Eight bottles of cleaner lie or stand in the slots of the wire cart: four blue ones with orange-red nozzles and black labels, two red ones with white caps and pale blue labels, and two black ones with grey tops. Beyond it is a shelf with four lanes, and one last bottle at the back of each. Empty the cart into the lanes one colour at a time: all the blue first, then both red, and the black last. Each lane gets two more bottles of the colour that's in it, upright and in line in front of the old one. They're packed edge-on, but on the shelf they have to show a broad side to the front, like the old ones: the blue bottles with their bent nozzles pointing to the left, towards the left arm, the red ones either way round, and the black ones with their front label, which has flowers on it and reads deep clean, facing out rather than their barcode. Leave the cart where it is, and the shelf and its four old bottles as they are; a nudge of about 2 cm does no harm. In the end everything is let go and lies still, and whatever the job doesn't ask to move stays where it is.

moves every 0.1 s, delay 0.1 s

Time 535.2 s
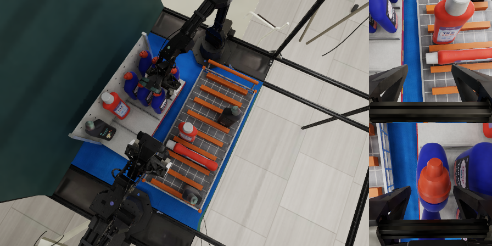C578 R478717328479592467416501555062 L482683267529578556586505450062

R508464516 L508494512499516501500
R509459518499500503500 L506493514499515500500
R507464516499500503500 L506493511499512500500
R510466512498499503500 L506493512499515500500
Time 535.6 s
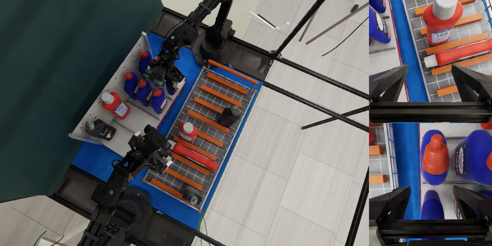C578 R482708334480593468416500554062 L486683270537579549575506434062

R512467510498499503500 L508492514500519500500
R515470506497499504500 L507493516499520499500
R516473501496498504500 L507494516499520499500
R516477497496497503500 L507495516499521498500
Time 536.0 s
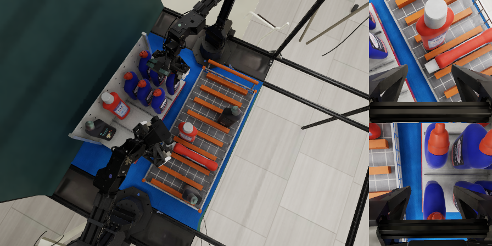C578 R487700338478592466415499553062 L489682275546580538556507418062

R516480496496498502500 L506494515499522498500
R516484495496498502500 L505495515499522498500
R515485494496498502500 L504495514500521497500
R515487494496497502500 L504495513500521497500
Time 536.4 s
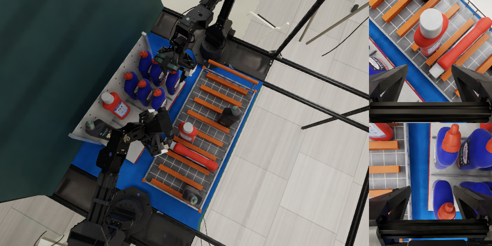C578 R493694337477589462414499550062 L491682280555580523531505405062

R515489495496497502500 L503495513500522497500
R516491495496498502500 L502496513500522497500
R516491494496498502500 L502497512500522496500
R516491494497497502500 L502497511501522496500
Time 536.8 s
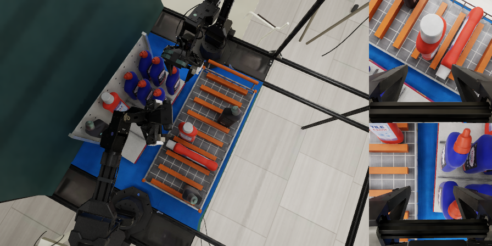C578 R498690335476587457412499548062 L493683285561579506504504400062

R516492495497497501500 L501498510501522496500
R516492495496497501500 L502500508501522496500
R516492494496498501500 L502501507501522495500
R517492493496497501500 L505505504501520495500
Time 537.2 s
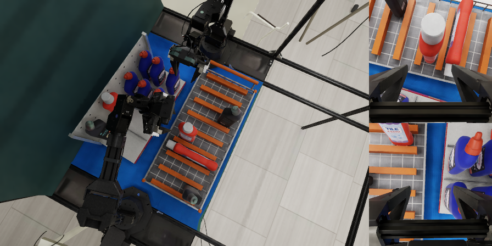C578 R504687334476585452411500545062 L494686289562577489477505403062

R516493494496497501500 L507506501501516496500
R513494495496498501500 L508506499501513497500
R507497496 L505500497501508497500
R505498497 L506497494501505497500
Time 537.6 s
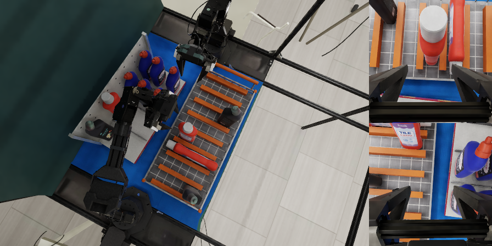C578 R509685333477582448409501542062 L495691292562576479461506408062

R503499498499499501500 L507497493501503498500
R503499497 L507498492501502498500
R503499497 L507500491
R503499496 L505499491
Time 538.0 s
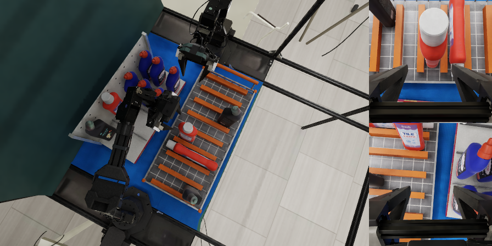C578 R511684333477581446409501541062 L498693291562575477458506409062

R503499497499499500500 L505497492
R502498497 L504496491501502498500
R501499497 L503493492501503498500
R500500497 L501491493
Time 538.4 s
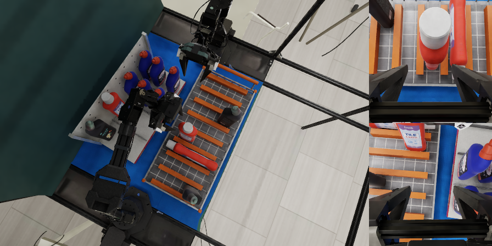C578 R512684333477581445409501540062 L499696291562575476458506409062

R500501497 L501490493
R500501497 L501490494
R500500497 L501490493
R500500498 L500491494
L501491494
R499500498 L500490494
L500490494
L500490494
L500490494
R499500498 L500491495
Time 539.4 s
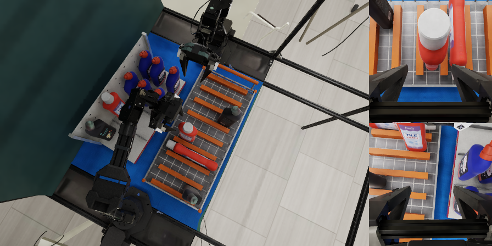C578 R512684332477580445408501540062 L499696290561575476457506410062

L500492496
L500494496
L500498498
hold
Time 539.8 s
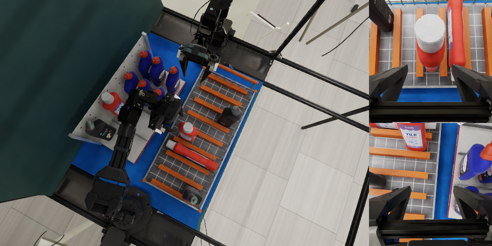C578 R512684332477581445408501540062 L499694289562574476457507410062

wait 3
L505507497499499500500
L510514495498499500500
L510511495
L509511495
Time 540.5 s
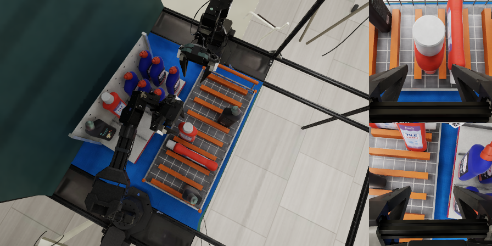C578 R512684332477581445408501540062 L501696288562574475457506410062

L509511496
L508511497
L506507498
L504505498
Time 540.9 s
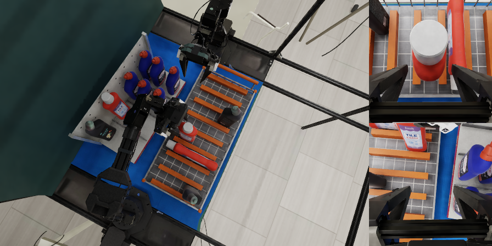C578 R512684332477581445408501540062 L504700286562574474457505410062

L504505498
L505506498
L505506498
L506507497
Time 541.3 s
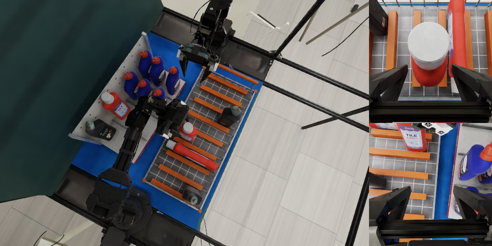C578 R512684332477581445408501540062 L505702286562574475457505410062

L504506498
L503503499
hold
hold
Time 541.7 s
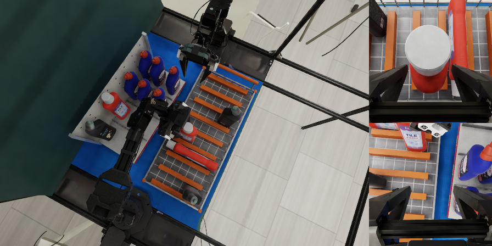C578 R512684332477581445408501540062 L507704285562574475457505410062

hold
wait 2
L500500500500500501460
L500500500499499501460
L500500500500499500460
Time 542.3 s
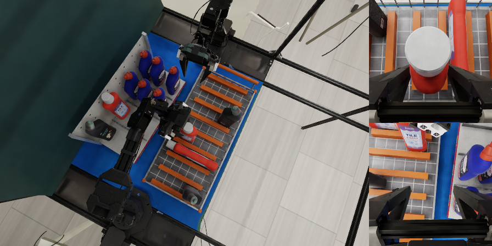C578 R512684332477581445408501540062 L507704285562574475457505410047

L499500501500499500460
L500500501500500500460
L499501500499500501460
L500486501500500500490
